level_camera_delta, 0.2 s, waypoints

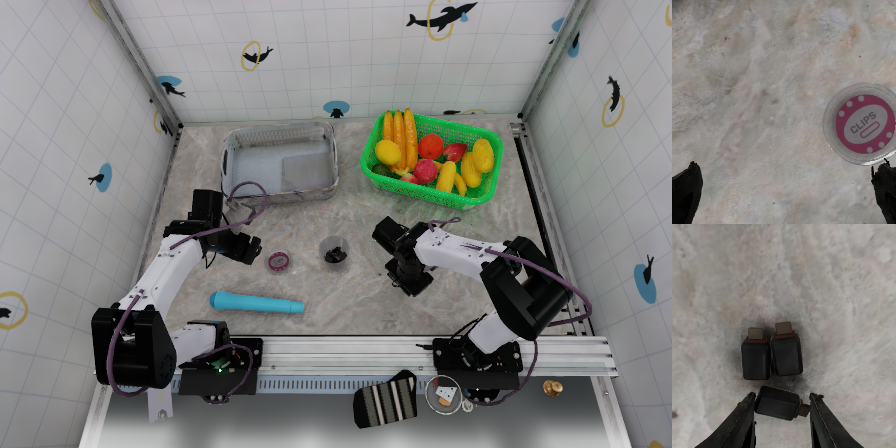R 126 947 342, 1 100 -1, 64 -2 -77, 28. L -286 873 436, 17 91 36, 91 0 -42, 92. Camera 971, -5 87 49, 100 5 0

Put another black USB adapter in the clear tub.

R479418511501483501473 L500500500500500500501
